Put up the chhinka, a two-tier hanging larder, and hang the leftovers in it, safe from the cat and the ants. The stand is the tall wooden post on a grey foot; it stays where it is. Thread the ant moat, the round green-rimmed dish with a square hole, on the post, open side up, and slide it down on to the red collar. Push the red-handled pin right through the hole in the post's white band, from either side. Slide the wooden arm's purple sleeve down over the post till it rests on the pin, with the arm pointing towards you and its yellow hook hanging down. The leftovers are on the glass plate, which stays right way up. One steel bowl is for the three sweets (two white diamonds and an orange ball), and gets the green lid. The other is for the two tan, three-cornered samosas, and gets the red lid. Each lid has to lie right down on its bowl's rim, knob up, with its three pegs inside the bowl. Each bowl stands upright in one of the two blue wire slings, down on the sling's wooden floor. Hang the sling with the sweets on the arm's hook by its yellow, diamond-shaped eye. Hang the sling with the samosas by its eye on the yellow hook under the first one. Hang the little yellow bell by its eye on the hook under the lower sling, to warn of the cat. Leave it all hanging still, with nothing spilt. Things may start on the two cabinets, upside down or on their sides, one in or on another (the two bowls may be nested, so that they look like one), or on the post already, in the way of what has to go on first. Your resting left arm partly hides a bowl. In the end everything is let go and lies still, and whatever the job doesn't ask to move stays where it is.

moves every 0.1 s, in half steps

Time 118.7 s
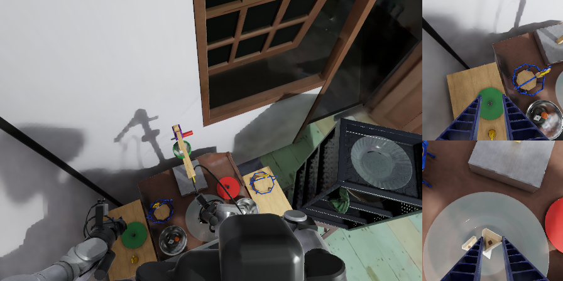C563 R489820316467587537575500567028e571739279 L400766297492579561599500513031e401648228

R503500503
R503500503
hold
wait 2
R523494501500504500500
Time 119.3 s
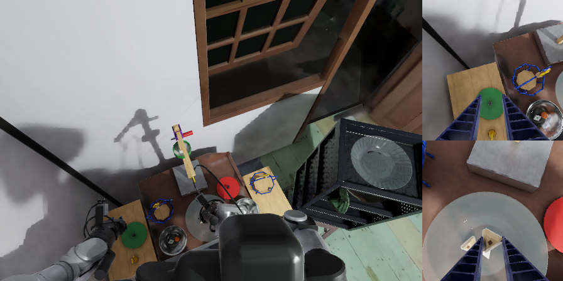C563 R490819317467587538575500566028e573739279 L400766297492579561599500513031e401648228

R547490502500508500500
R563492501500512500500
R565490500500512500500
R565492500500512500500
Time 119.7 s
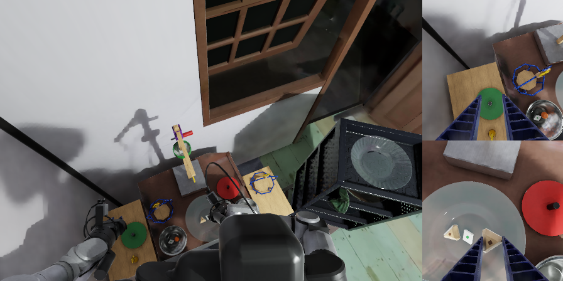C563 R501818317470587540580500560028e581738277 L400766297492579561599500513031e401648228

R565492500500512500500
R569496499498514501500
R571496500500514500500
R571500500500514500500
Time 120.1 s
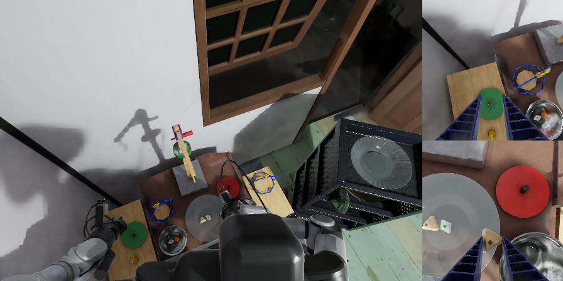C563 R517817318475587543586500551028e594737273 L400766297492579561599500513031e401648228

R569502499500514500500
R569502499500512500500e549496463
R569506499499512503500e546496462
R571508500499514503500
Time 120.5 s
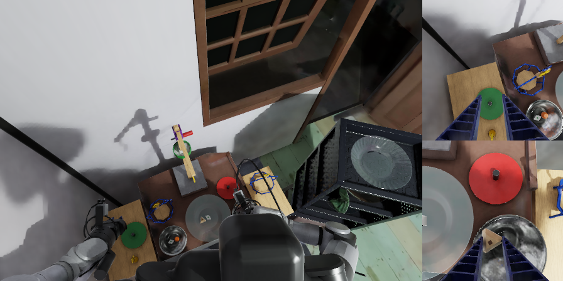C563 R530817318478587545590500544028e603736268 L400766297492579561599500513031e401648228

R561508501500512500500
R534524500500506500500
R516542497
R509532495
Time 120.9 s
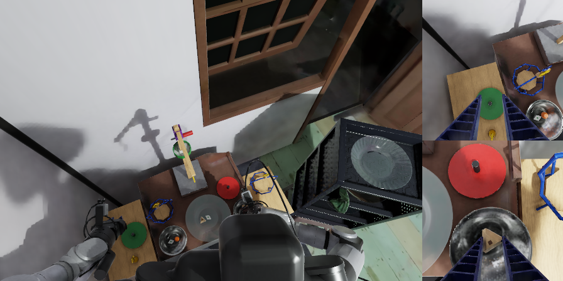C563 R539822319480586547592500539028e607735264 L400766297492579561599500513031e401648228

R503530495
R496530499
R499532496
R499524496e487514487
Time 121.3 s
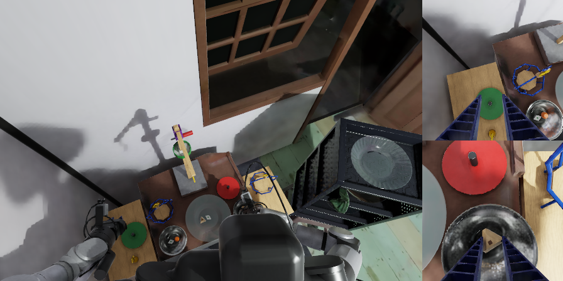C563 R540828319481587546592500539028e605737263 L400766297492579561599500513031e401648228

R499520496e489512487
R499518496
R497514499
R497512499
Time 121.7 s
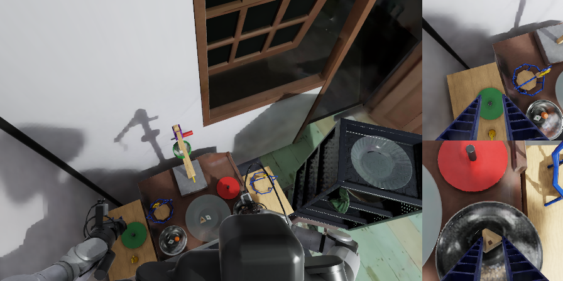C563 R540831318481587546592500538028e604738262 L400766297492579561599500513031e401648228

R497512497
R497512497
R497514497
R499510496
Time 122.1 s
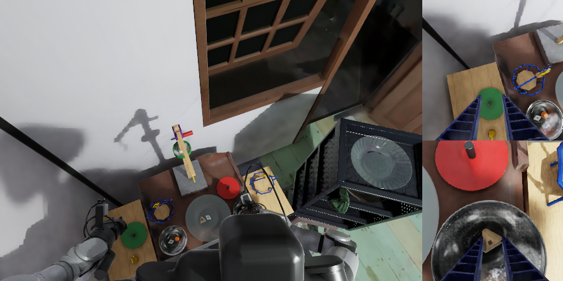C563 R540833319481587546592500538028e603739261 L400766297492579561599500513031e401648228

R499504496
R497502497
R497502497
R497502497
R497502497
hold
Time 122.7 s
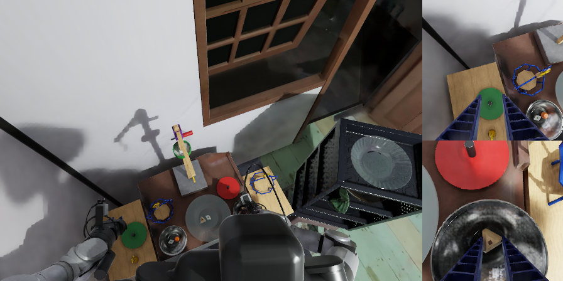C563 R540833318481587546592500538028e603739261 L400766297492579561599500513031e401648229

hold
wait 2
R500500500500502500514 L512518498499494498500
R500500500500502500512 L526536496497486497500
R500482500500502500508 L553564487494480494500
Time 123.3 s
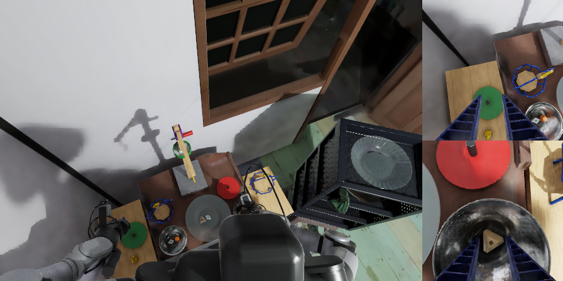C563 R539833318481587546592500538039e603739261 L403771296488580559598500521031e398653233

R503464501 L563578486493474492500
R501446502 L571584485492470490500
R501436504 L570584488492470490500
R497442505 L572584489492470488500
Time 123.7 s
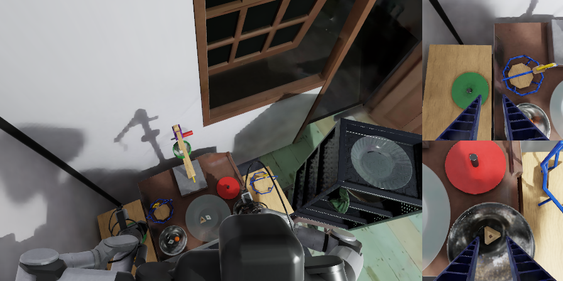C563 R540823317481587546593500537040e607736262 L416788293480584551590495542031e393675244

R497454505 L568582490492468490500
R499476503 L570578494494468489500
R499490504 L575576497494466489500
R503498503 L575574499492464488500e536618528
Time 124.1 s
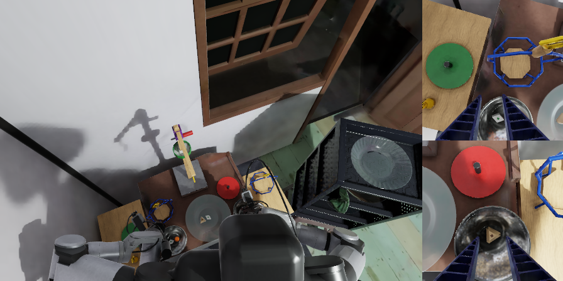C563 R539819318481587546593501538040e608735263 L431805292475588541576492564031e397700254

L578572500493464485500e544610517
L581564503493462483500
L586556506493460483500
L592530523491460480505
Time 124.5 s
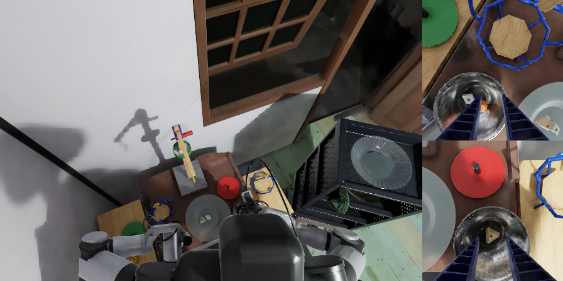C563 R539818318481587546593500537040e608735263 L448817291477593527554489584032e407719259

L597510532491462478505
L596486549493464477505e548542524
L595476547490464476500e547538523
L591480548489462478500
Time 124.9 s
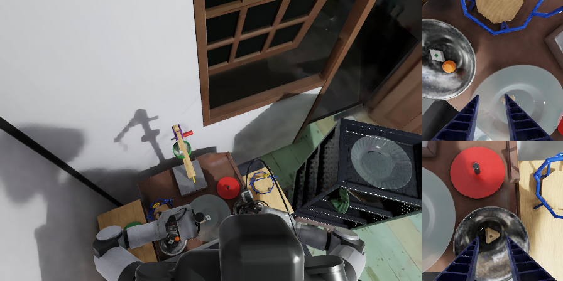C563 R539818318481587546593500537040e608735263 L468815299487598514527490596038e417727265

L596486549487462479500
L592502544488462483500
L586516537489462485500
L566520521490470489500e562532509
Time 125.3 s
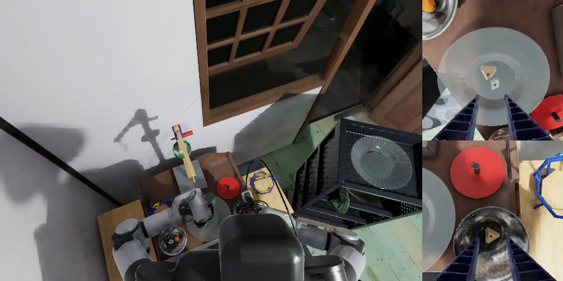C563 R540818318481587546593500537040e608735263 L487816306498600503500497600038e430733271

L546516519494478494500e549526501
L523512505495488497500
L506504500
hold
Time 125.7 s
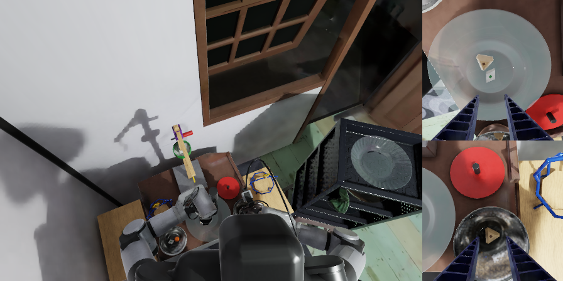C563 R540818318481587546593500537040e608735263 L491818308499600500493499600038e436736271

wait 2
L501520497
L501540497
L496554495
L496556493
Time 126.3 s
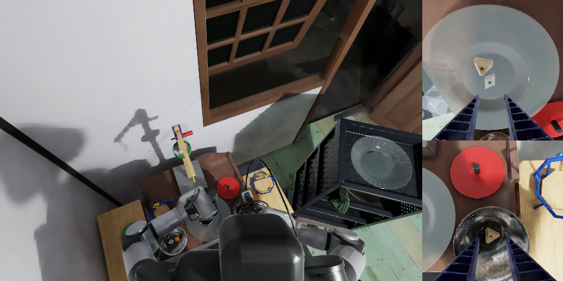C563 R540818318481587546593500537040e608735263 L491825308500600501492499600038e438738270

L496550493
L498544494
L499536498
L499532496
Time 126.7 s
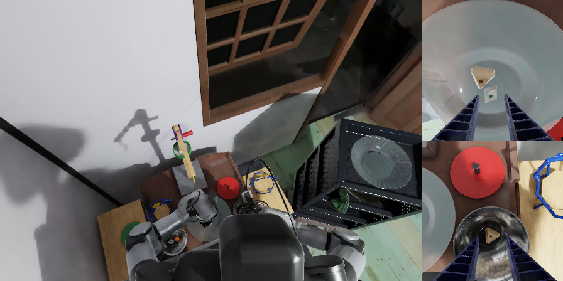C563 R540818318481587546593500537040e608735263 L491834308500600500492499600038e440740269

L499520498500500500494
L501508496500500500494
L501502497500500500488
L501502497499500498488
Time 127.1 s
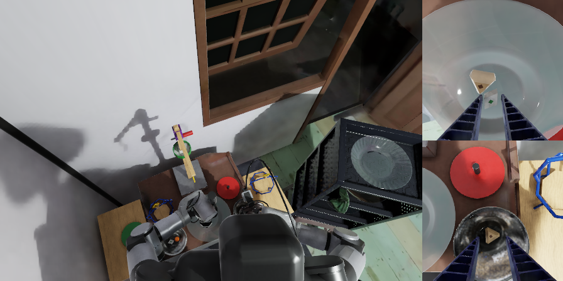C563 R540818318481587546593500537040e608735263 L491835308500600500492500600026e441740269

L502502499499500498488
L500500500500502500488
L500500500500500500489
L500500500500500500491e504504494
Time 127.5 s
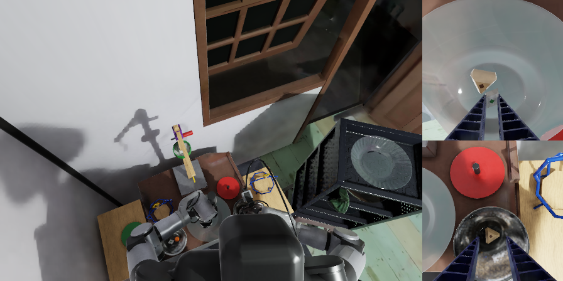C563 R540818318481587546593500537040e608735263 L491835308500600500492500600017e441740269

L500500500500500500494
L503500497500500500494
L502482499500500500504
L502464499
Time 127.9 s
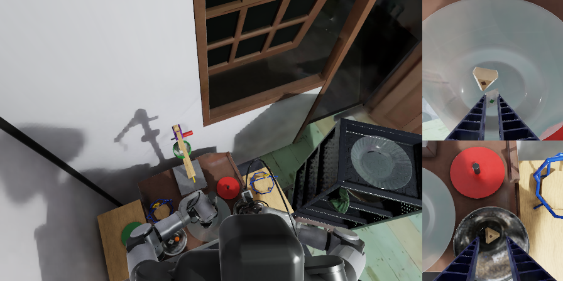C563 R540818318481587546593500537040e608735263 L491833307500600500492500600017e440740268

L499446504
L500436506
L501444508
L500456506
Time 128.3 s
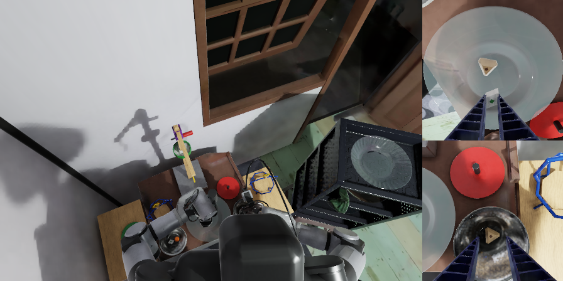C563 R540818318481587546593500537040e608735263 L491823306500600500492500600017e437738269

L500476506
L501490508e505504496
L497498505
hold
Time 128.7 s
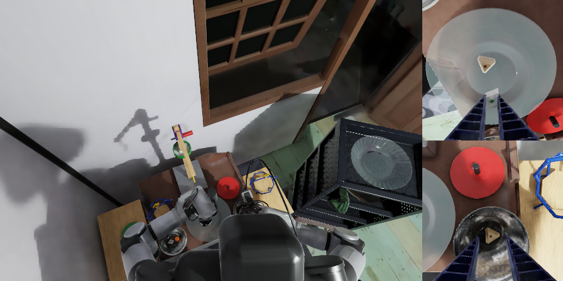C563 R540818318481587546593500537040e608735263 L491821307500600500492500600017e436738269

hold
hold
hold
hold
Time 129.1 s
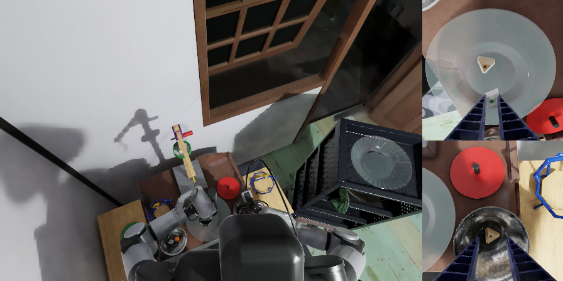C563 R540818318481587546593500537040e608735263 L491821307500600500492500600017e436738268

hold
L485498486500494500500
L469498474500486500500
L453498465498482501500
L452496461500480500500
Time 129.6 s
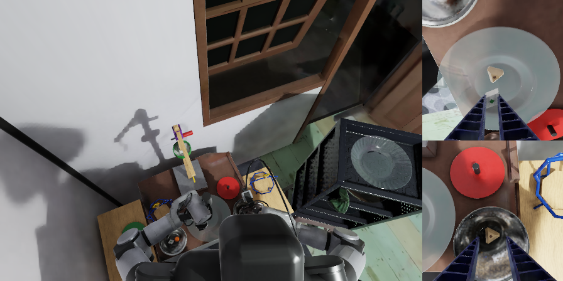C563 R540818318481587546593500537040e608735263 L484820302500600500482500598017e430738263

L452498461500478500500
L453498459500480500500
L452496463500480500500
L455496464500480500500e469498445
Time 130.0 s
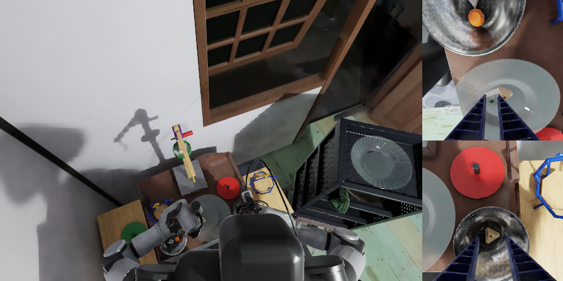C563 R540818318481587546593500537040e608735263 L474819294500600500467500595017e422737253

L455498464500480500500e473496442
L453498459500480500500
L447496460500478500500
L446496457500476500500
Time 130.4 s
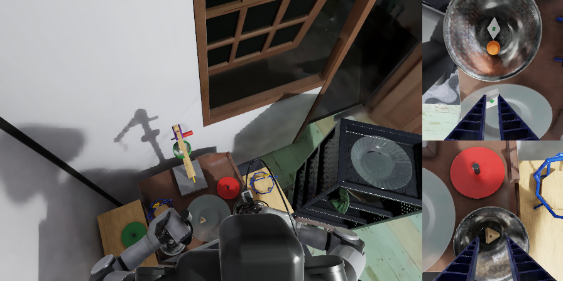C563 R540818318481587546593500537040e608735263 L464819286500600500453500588017e415735241

L448498458500476500500
L451498459500480500500
L450496462500480500500
L451496459500478500500e482476439
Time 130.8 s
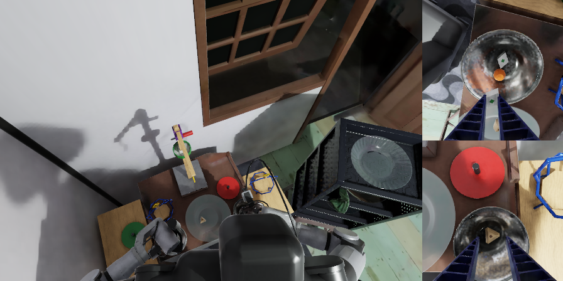C563 R540818318481587546593500537040e608735263 L454818278500600500440500580017e409729231

L465516471500486500500e499492452
L480536483500492500500
L492544494
L496540495
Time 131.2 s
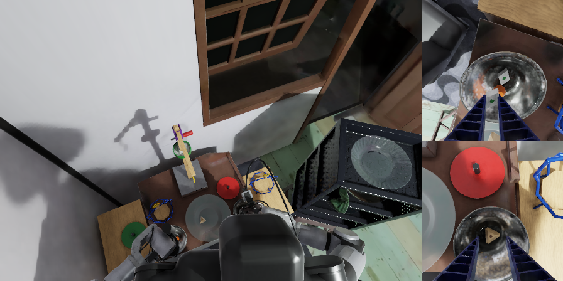C563 R540818318481587546593500537040e608735263 L450825275500600501435500576017e410729225

L499532496
L498522501
L501518502
L501516502
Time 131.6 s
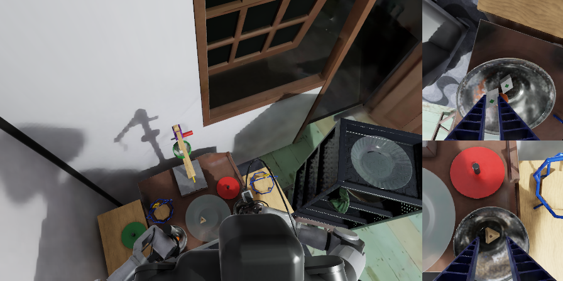C563 R540818318481587546593500537040e608735263 L450829274500600500435500576017e412731225

L501514502
L501514502
L501514502
L500512500
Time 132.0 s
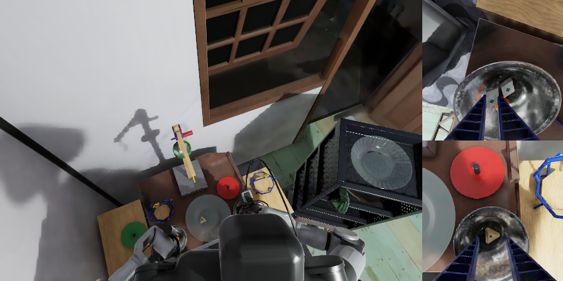C563 R540818318481587546593500537040e608735263 L450832274500600500435500576017e413732225

L501512502
L501508502
hold
hold
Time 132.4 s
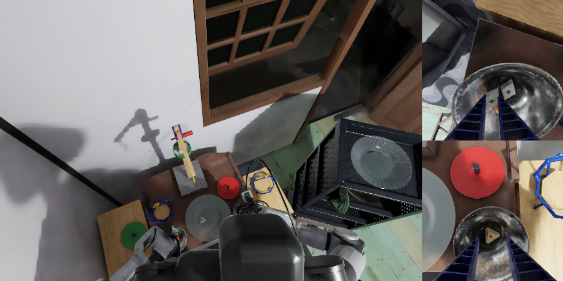C563 R540818318481587546593500537040e608735263 L450833274500600500435500576017e413733225

hold
R477496495498492501500 L499502503500500500514
R455492490494486502500 L499500503500500500514
R422488481491476505500 L500474500500500500509
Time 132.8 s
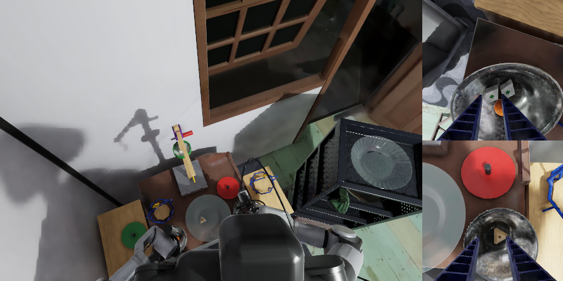C563 R533817316477588542590502544040e605735266 L450832274500600500435500576029e413732225

R407488478491470505500 L500448500
R400496471494470502500 L500428500503502501500
R401502467497470497500 L499420498
R402510458499472496507e427528507 L503450489509510503500
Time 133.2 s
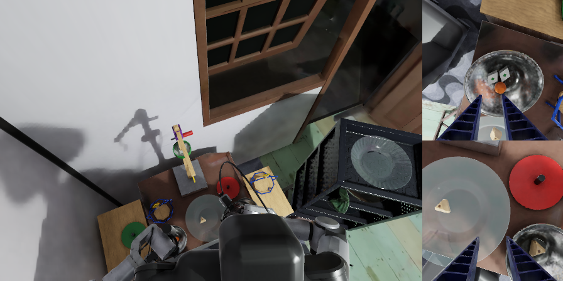C563 R513816310468589533578504563041e594738272 L450819275499600503437497578030e409727223

R404514457503474497507e427530494 L500482481517516507500e499484452
R410518449506476500500 L503498465515518508500e504486442
R415516452509478501500 L507498468517518507500
R433510461507482502500 L507498468516518505500
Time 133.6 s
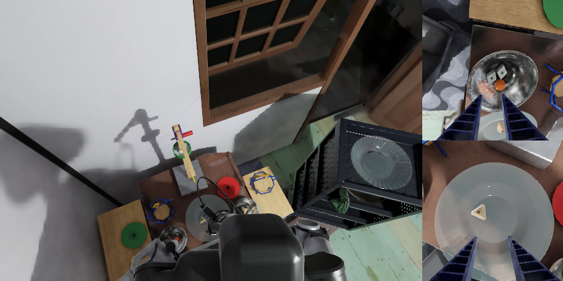C563 R495819301463587532566501575046e582742271 L450817271494598517449482584030e409724214

R450506470505486503500 L503498465515518506500
R477504487503494501500 L502498468518520509505
R492500494 L503498465520520508505
L505498463517520507500
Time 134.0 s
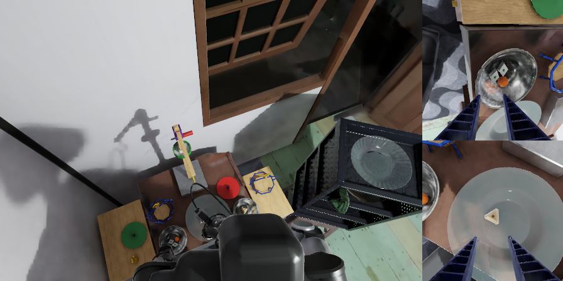C563 R490820299461587532563500577046e578743270 L451816266491594534463466587034e410719204

L503500463515518508500
L500502466515516508500
L502502466513516508500
L502500466513516508500
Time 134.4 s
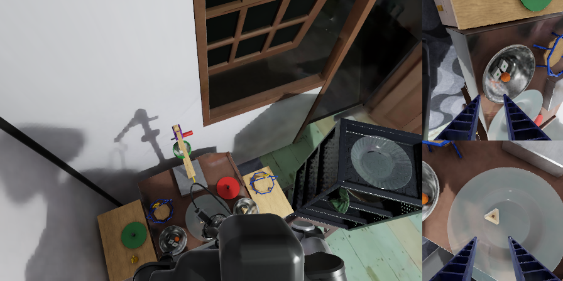C563 R490820299461587532563500577046e578743270 L451815261491588547478452585034e413714195

L502500466515516508500e531474448
L500502466515516506500e534474449
Re497494511 L495504470513512506500
Re497494511 L492504482506506504500
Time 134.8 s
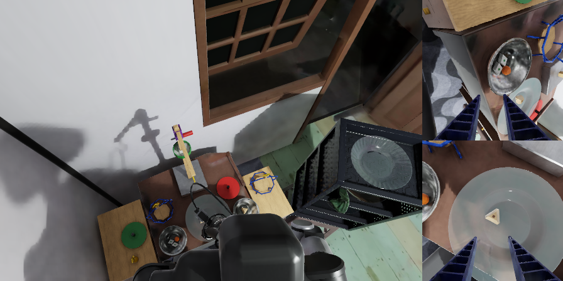C563 R490819299461587531563500577046e578743271 L452815256493582557490443581034e418709186

L494504489
hold
hold
hold
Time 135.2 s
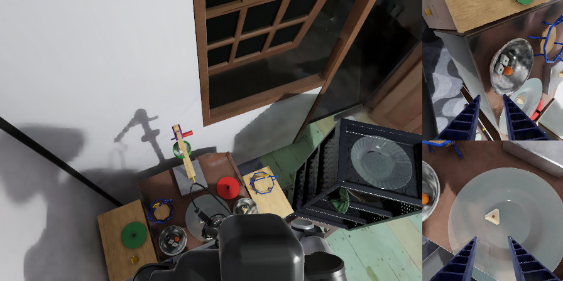C563 R490820299461587531563500578046e578743271 L452815256493582557490443581034e419709186

hold
hold
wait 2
R491518505
R483534512500498500500
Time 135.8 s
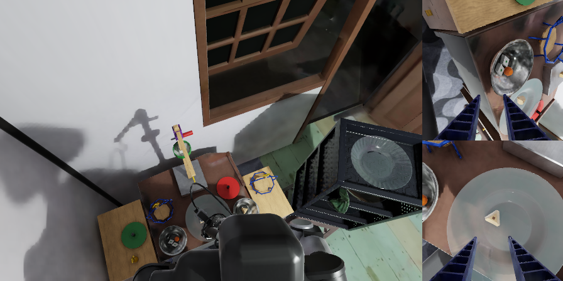C563 R489822300461586531563500578046e577743271 L451815256493582557490443581034e419709186

R480544517
R481548519501498497500
R482544516
R485536513
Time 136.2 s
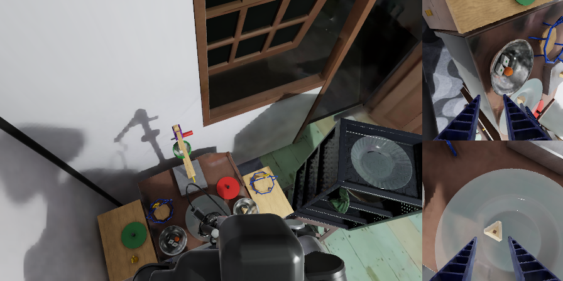C563 R485831303461587531562500578046e570743271 L451815256493582557490443581034e419709186

R489530512
R489528510
R493516504500500500494
R498504501500500500494
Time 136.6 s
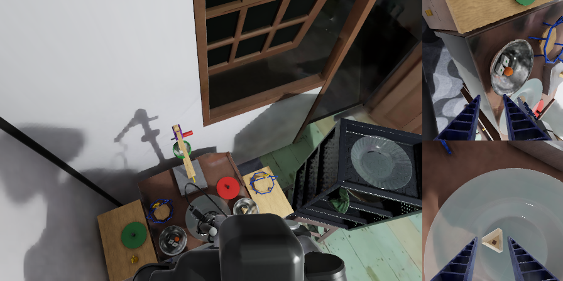C563 R483835305461587531562500578043e566743271 L451815256493582557490443581034e419709186

R499500498500498500488e501496508
R499500498500498500488
R501500502500500500488
R500500500500500500488
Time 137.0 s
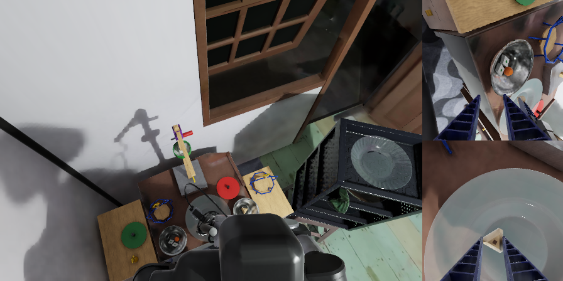C563 R483835305461587531562500579029e566743272 L451815256493582557490443581034e419709186

R499500498500500500488
R499500498500500500488
R500500500500500500494
R500500500500500500494
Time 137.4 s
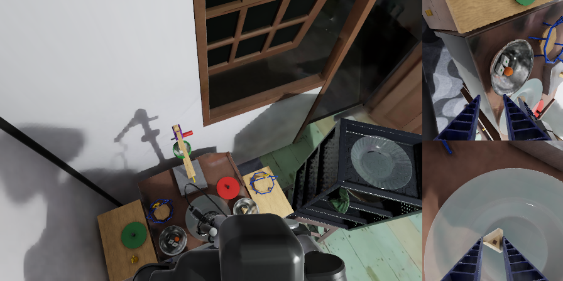C563 R483835305461587531562499579028e566743272 L451815256493582557490443581034e419709186

R500482500500500500494
R500464500500500500504
R499446503
R499436503
